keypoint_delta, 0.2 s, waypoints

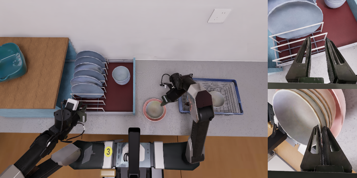R 184 922 277, -45 85 -26, 80 51 30, 2. L -251 754 220, 25 55 80, 95 0 -30, 20. Camera 1025, 0 92 38, 100 -1 0

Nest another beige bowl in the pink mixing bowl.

R498503500492493494512506502 L500500500504500499496500501
